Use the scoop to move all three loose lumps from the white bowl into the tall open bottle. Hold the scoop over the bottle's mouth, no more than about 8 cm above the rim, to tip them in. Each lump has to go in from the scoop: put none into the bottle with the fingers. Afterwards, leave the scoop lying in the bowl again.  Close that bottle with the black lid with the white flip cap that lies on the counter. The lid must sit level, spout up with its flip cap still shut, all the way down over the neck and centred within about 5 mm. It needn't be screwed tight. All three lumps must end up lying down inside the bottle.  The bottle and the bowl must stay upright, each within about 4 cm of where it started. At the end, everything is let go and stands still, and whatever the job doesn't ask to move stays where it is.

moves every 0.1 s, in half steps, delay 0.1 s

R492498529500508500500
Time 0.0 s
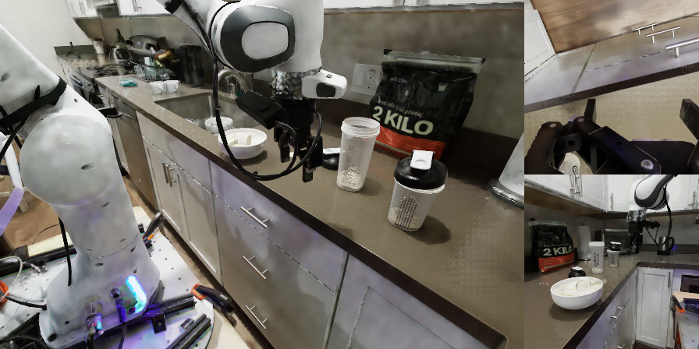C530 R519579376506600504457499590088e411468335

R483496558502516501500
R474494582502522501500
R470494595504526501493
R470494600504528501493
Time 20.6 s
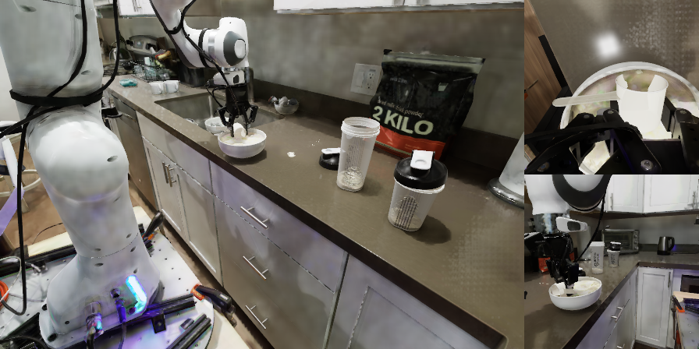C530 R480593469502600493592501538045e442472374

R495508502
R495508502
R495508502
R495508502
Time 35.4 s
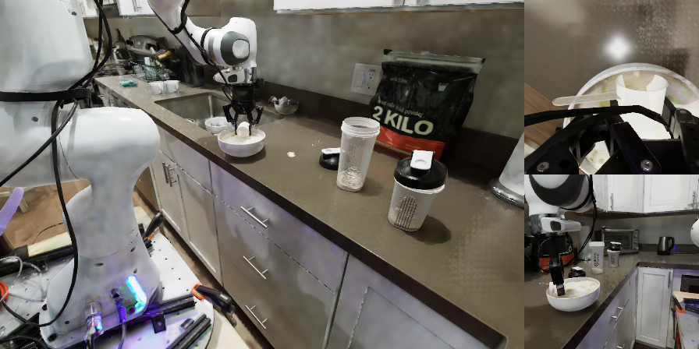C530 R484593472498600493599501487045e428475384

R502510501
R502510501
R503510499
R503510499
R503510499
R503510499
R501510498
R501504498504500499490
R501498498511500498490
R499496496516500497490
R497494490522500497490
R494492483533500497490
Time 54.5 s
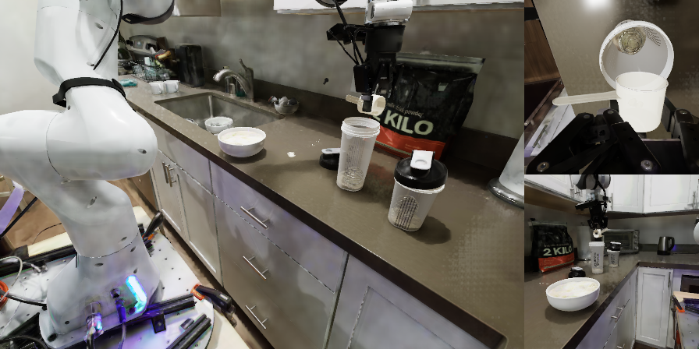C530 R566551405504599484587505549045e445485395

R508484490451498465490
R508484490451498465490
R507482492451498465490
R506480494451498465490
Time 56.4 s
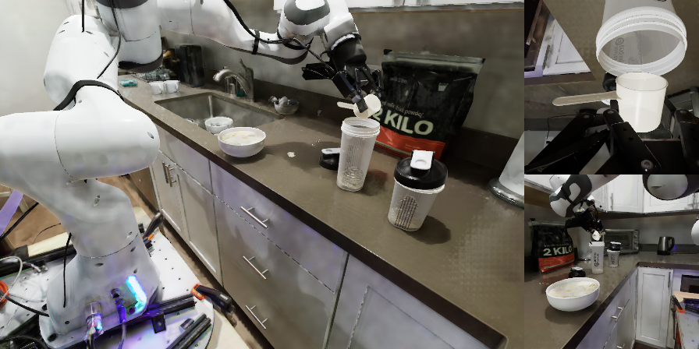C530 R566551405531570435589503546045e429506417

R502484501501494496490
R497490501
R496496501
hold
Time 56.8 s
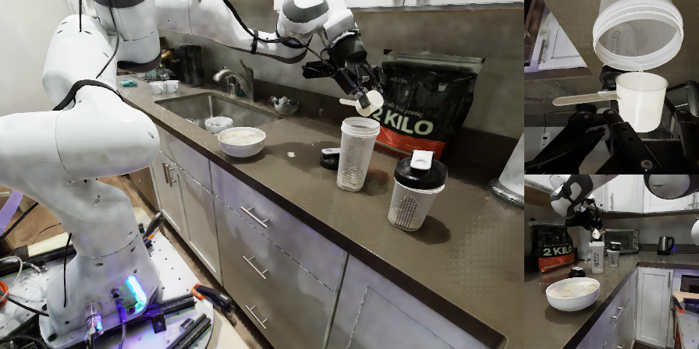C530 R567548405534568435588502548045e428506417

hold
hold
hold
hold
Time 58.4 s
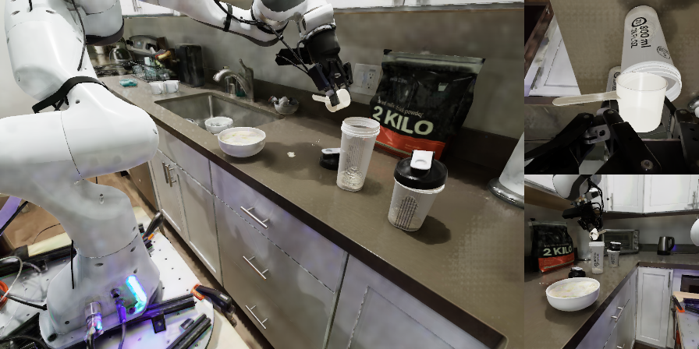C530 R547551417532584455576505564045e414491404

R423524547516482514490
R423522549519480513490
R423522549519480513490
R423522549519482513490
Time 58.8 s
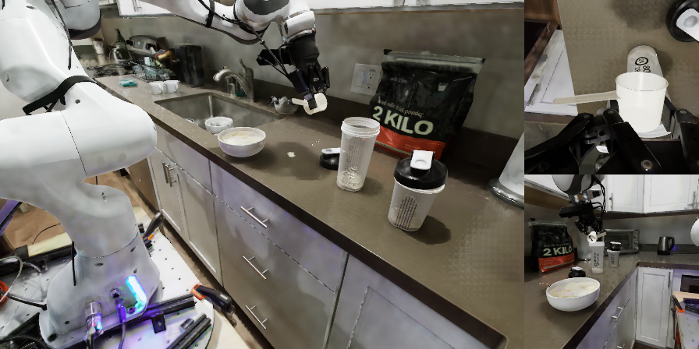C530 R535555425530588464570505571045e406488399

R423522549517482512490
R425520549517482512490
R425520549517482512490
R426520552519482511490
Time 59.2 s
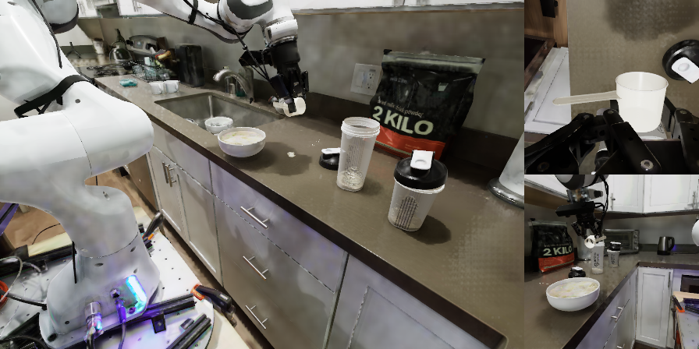C530 R524559431526592472565505576045e401486394

R426520552519482511490
R427520550519482511490
R427520550517482511490
R427520550517482511490
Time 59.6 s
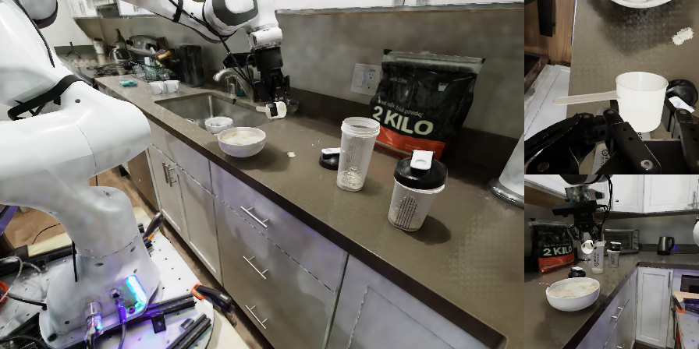C530 R511564439522596481559503581045e396484389

R428520551517482511490
R428522551519482511490
R430524551519482511490
R436522547519482511490
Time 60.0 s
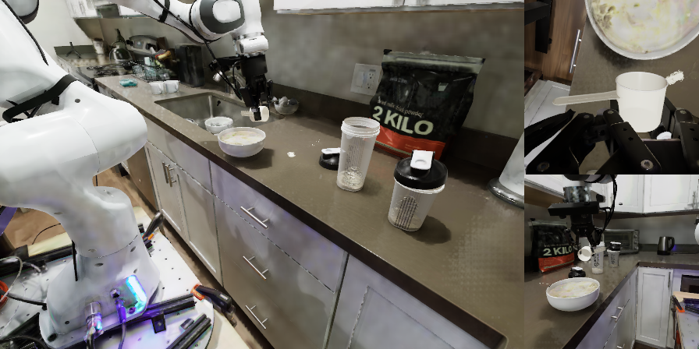C530 R499570446517598489552501586045e392483384

R455514537514486507490
R466512530514488507490
R473512528513490505490
R475512527513490505490
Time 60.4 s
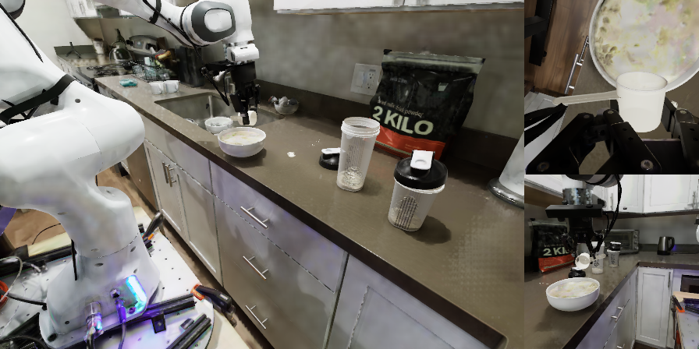C530 R491574451513599495546499589045e391482381

R478510526511492504490
R483508524509492503490
R487504523510494502490
R490504522508494501490
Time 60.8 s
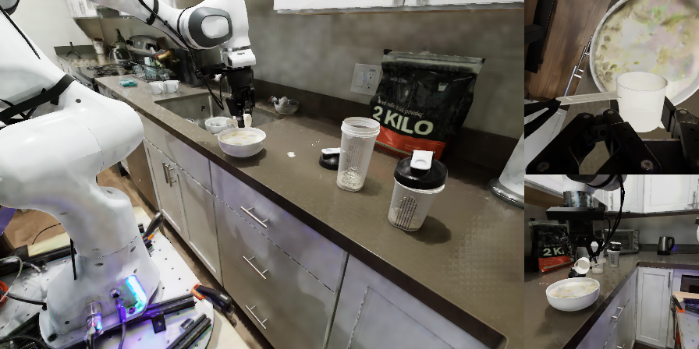C530 R487577453510599498544497590045e391481379

R490502522508494501490
R492502523508494501490e496502499
R492502523508494501490e496502499
R495498519509496499490
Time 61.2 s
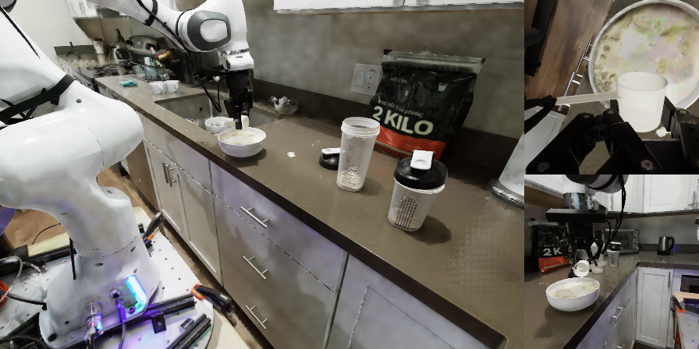C530 R484579454509600500542496591045e392481378

R498496516507498498490
R503492514507498498490
R504490512505498498490
R506490513505498498490
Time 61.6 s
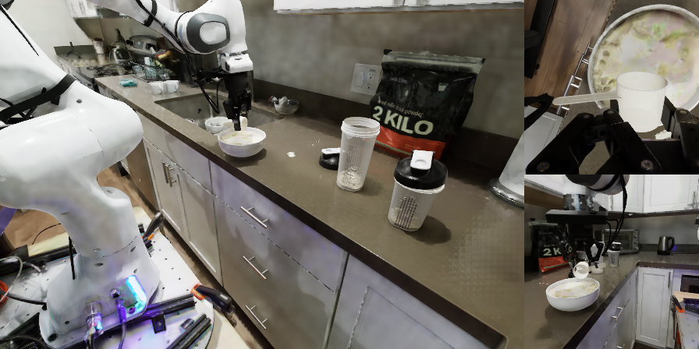C530 R483580455508600501541496591045e392480378

R506490513505498498490
R506490513505498498490
R506490513505498498490
R506490513505498498490
R505490510
R506490506
R508492503
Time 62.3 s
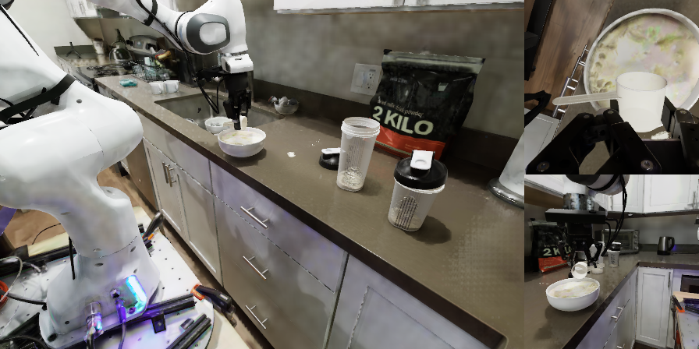C530 R483579456507600503541494591045e392480378

R508492501
R508492501
R506492500
R506492500
R506492500
R506494500
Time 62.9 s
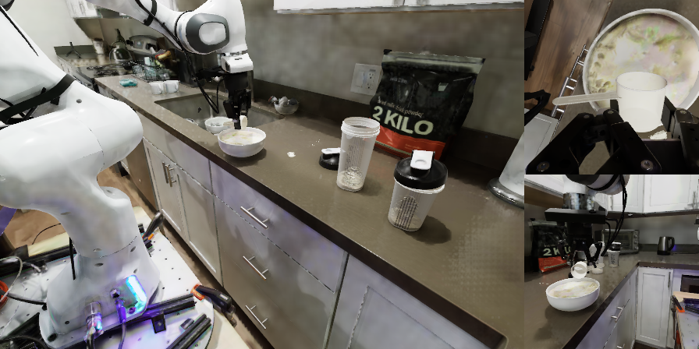C530 R483579456508600504540493591045e392480378

R506494500
R506494500
R504496499
R504496499
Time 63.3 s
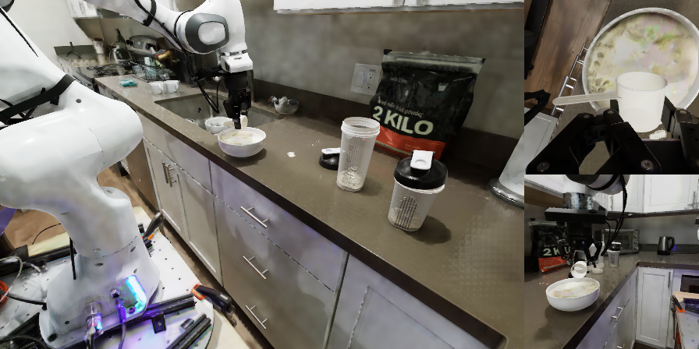C530 R484579456509600504540493591045e391481378

R504496499
R503496499
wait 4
R502518501
R504538501
R504540501
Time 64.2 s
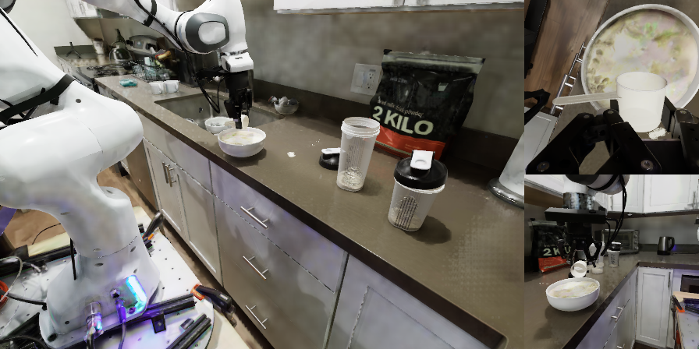C530 R484579456509600503540493591045e391481379

R506546502
R506546502
R503542503
R501540503
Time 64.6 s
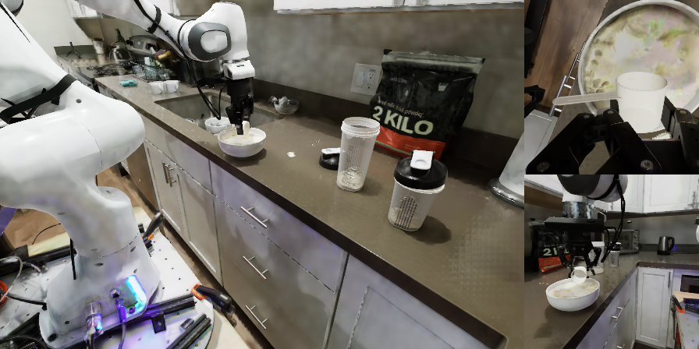C530 R486585456510600502541494591045e392482382

R499536504
R499534504
R496526505
R496524505
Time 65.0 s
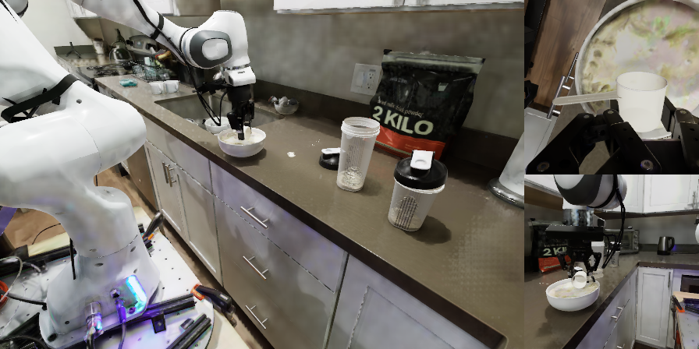C530 R486588456510599502541495591045e393483383

R496524505
R496524505
R496524505
R496524505
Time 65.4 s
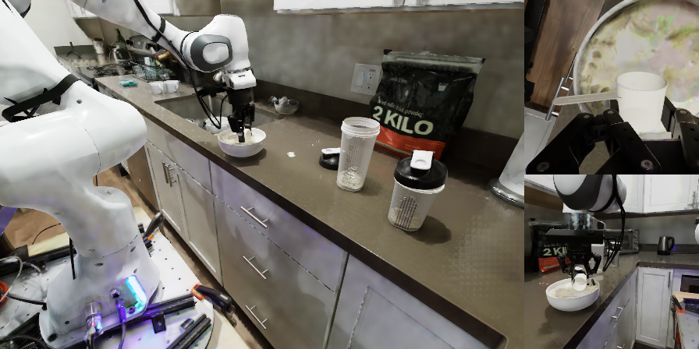C530 R486591456510600501541495591045e394483384

R495520507
R494516506
R494512506
R494508506
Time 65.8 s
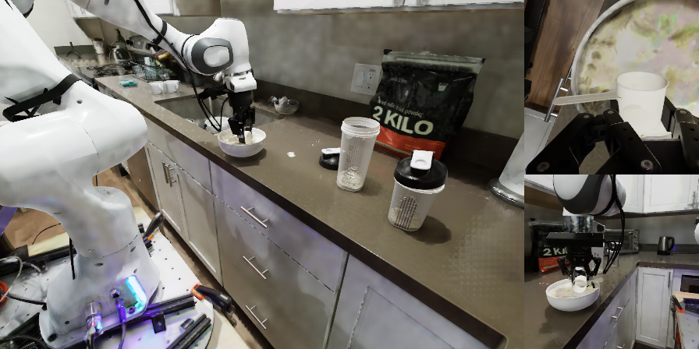C530 R487592456510600501541495591045e394483385

R494508506
R494508506
R494508506506498502520
R494508506506498502520
R492508504503500503520
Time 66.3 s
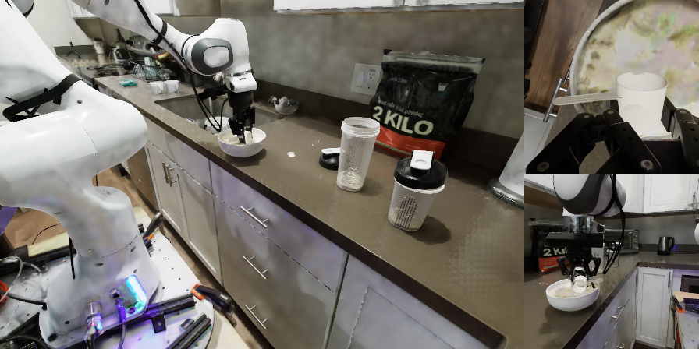C530 R487592456510599502541494591049e394483385

R492508504503500503513
R493506502501500503505
R493506502
R495506502
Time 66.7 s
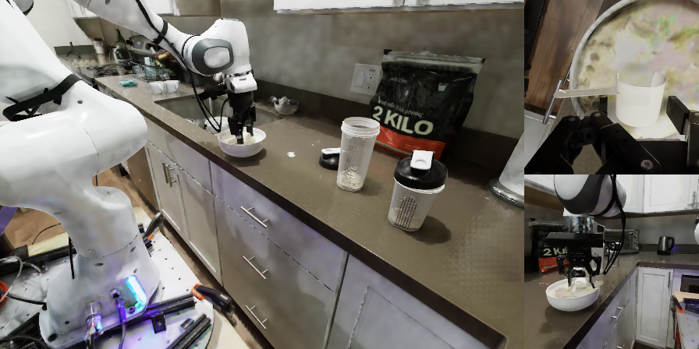C530 R486593456509600502541494591065e395482385

R495506502
R495506502
R495506502
R495504502
R495504502
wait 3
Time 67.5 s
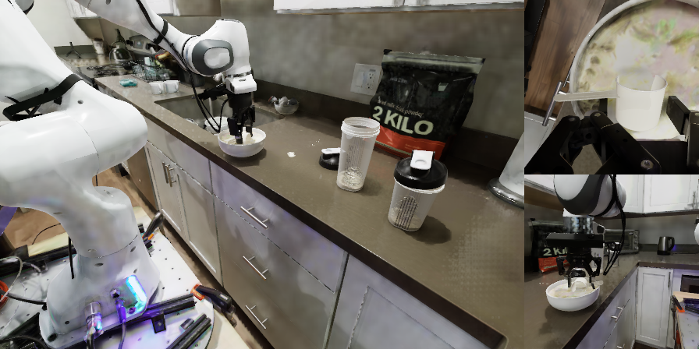C530 R486593457508600503541494591065e396482385

hold
hold
hold
hold
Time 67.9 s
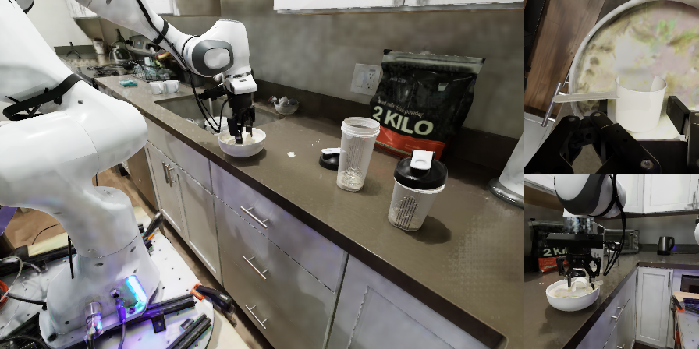C530 R486593457508600503541494591065e396482384

hold
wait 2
R499474497
R497450497
R497426497
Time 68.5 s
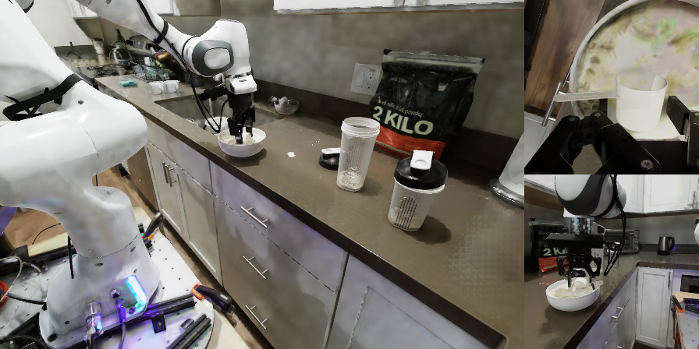C530 R486593457509600503540494591065e396481384

R495408496
R522398497
R550394497
R544420497
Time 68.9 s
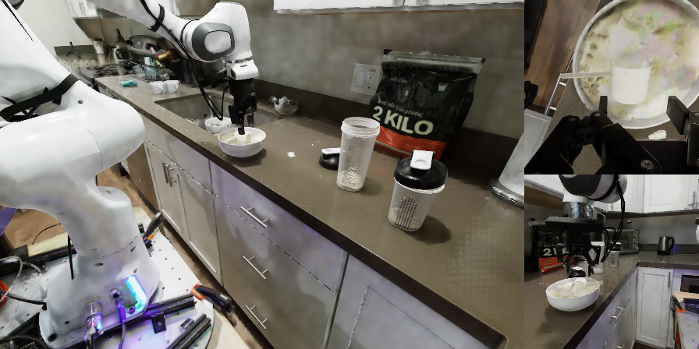C530 R490580457510599504540492591065e396480380

R527448497
R505474498
R495484496
R493486495
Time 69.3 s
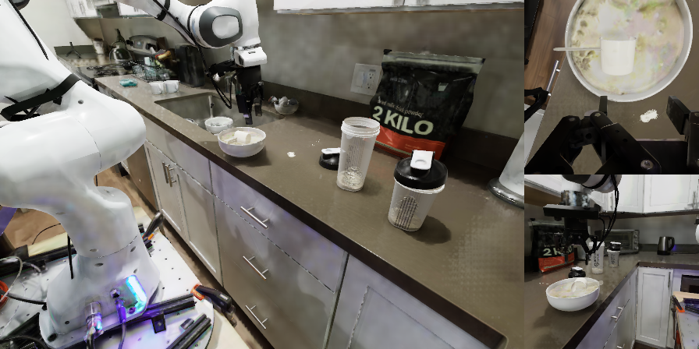C530 R494575457510599505541492591065e397479380

R494486498
R494486498
R494486498
R494486498
R494486498
R497488497
R501490496
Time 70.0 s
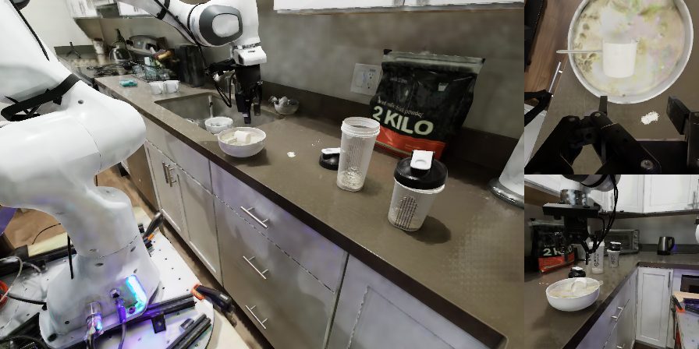C530 R493574457509600504541493591065e397479381

R502494494
R502496494
R502498494
R502498494
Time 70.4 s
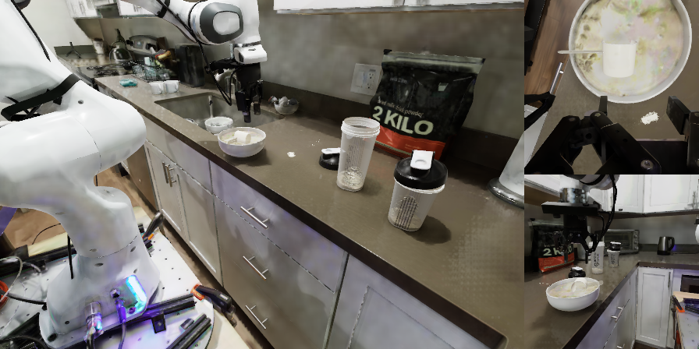C530 R493574457508600503541494591065e398479381

R502498494
R502498494
R502498494
R504498495
R503498497
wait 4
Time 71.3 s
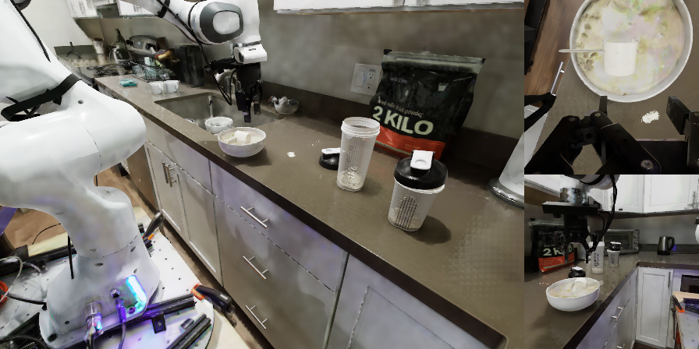C530 R493574456508600503541494591065e397479381

hold
hold
hold
hold
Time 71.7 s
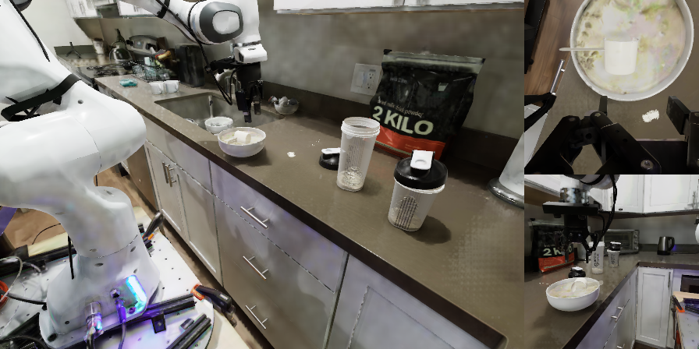C530 R493573456509600503541494591065e397479381

hold
R477518500504500499500
R453534500507502498500
R444554501508502496500
R447566500508504495500
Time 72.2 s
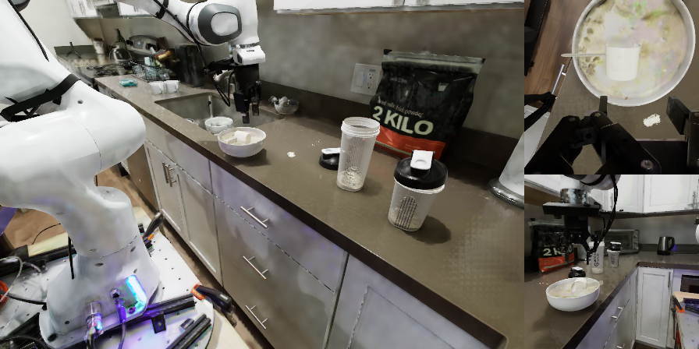C530 R490575457507600503541494591065e396480381

R467554497507504492500
R488556498506504494500
R500554500506504494500
R504546501506504496500
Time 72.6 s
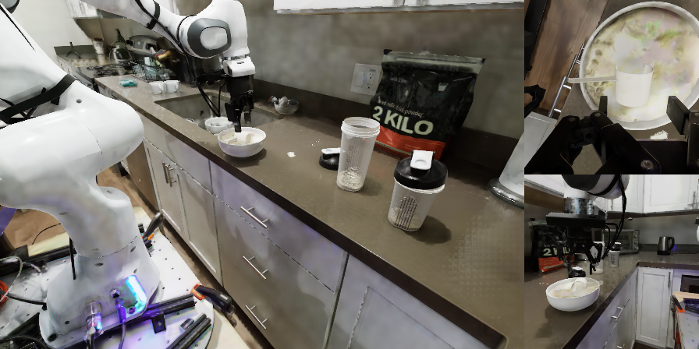C530 R485582456509600504540492591065e392481380

R505546504505504498500
R504542508505504498500
R503538510507504498500
R500534511506502500500
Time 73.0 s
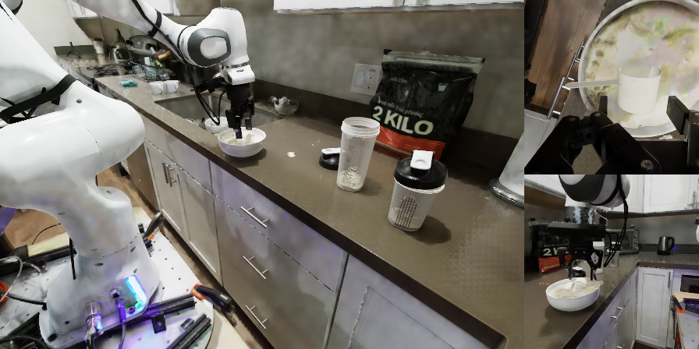C530 R486587456510599504541492591065e392482381

R498532510506502500500
R498532512506502500500
R498528512508502501500
R496528511508502501493
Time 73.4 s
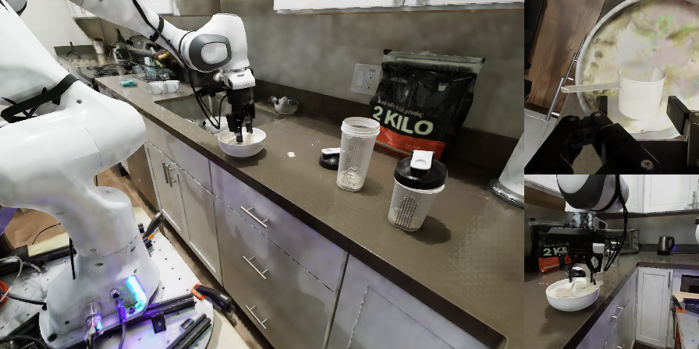C530 R486590456511599503541493591065e393482383

R496528511508502501493
R496524511508500501495
R496520511508500501500
R494514511508500501500
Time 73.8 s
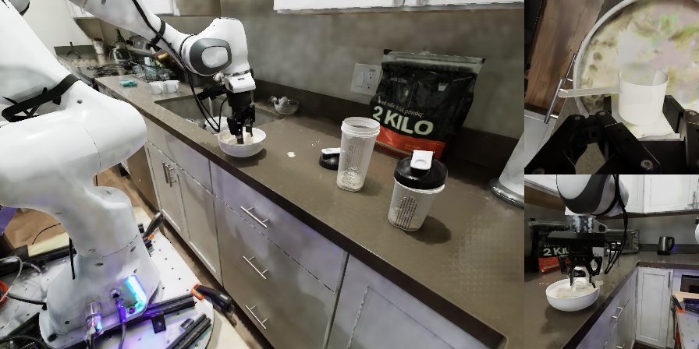C530 R486592456510599503542493591058e394482384

R494512511508500501500
R494512511508500501500
R494512511508502501500
R494512511508502501500
R495512509506500500500
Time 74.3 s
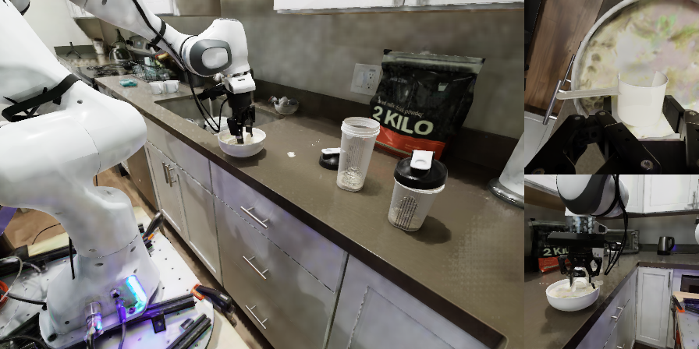C530 R486593456510599504542492590058e394482384

R495510507
R495508507
R497508508
R497508508
R498508506
R498508506
R498506506
R498506506
R498506506
R498506506
R498506506
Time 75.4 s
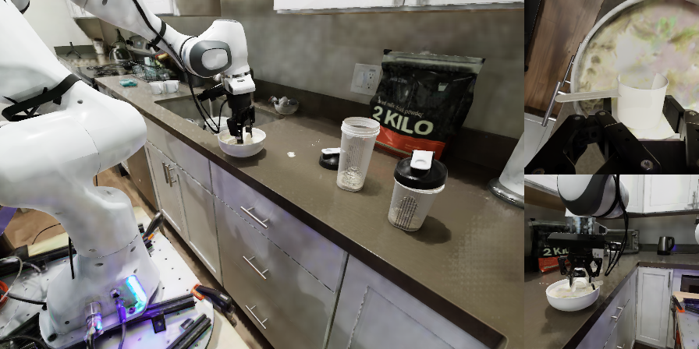C530 R486593456510599505542492590058e395482384

R496506505
R494506504
R495504502
R496502501
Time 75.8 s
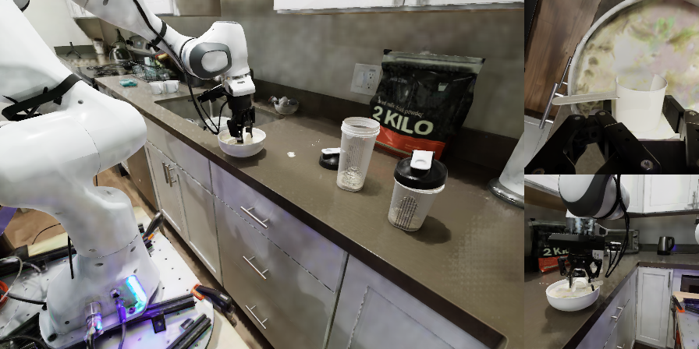C530 R486594457510599506542490590058e395481383

hold
hold
hold
R497498501500500500460
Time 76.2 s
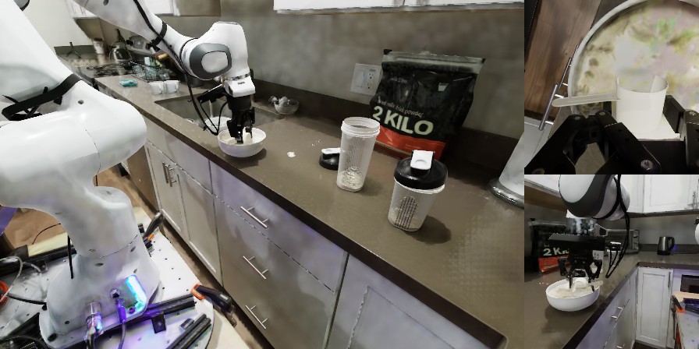C530 R486594457510599506542490590058e396481383

R497498501500500500460
R497498501500500500460
R497498501500500500460
R497498501500500500460
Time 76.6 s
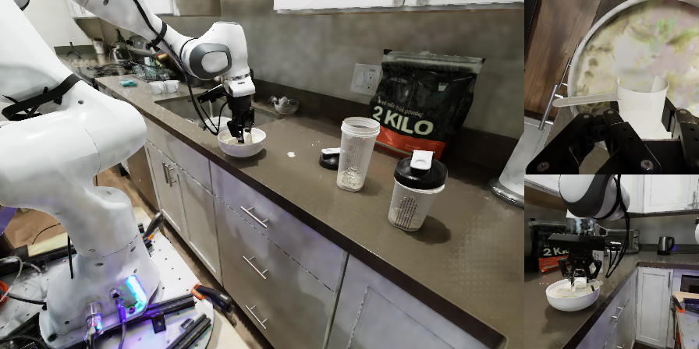C530 R486594457510599507542490590045e396481383

R497498501500500500460
hold
hold
hold
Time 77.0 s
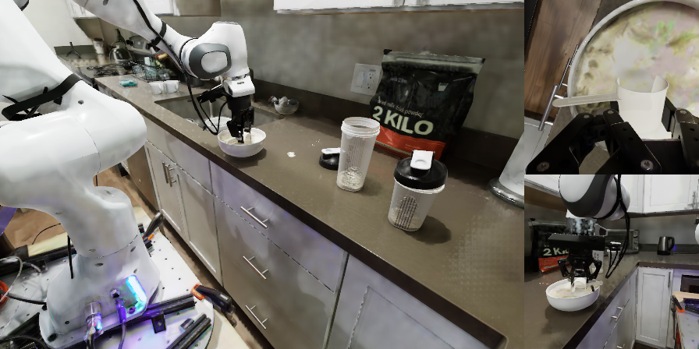C530 R486594457510599507542490590045e396481383

hold
R503482499
R503466499
R501450498
R499440496
R498420495
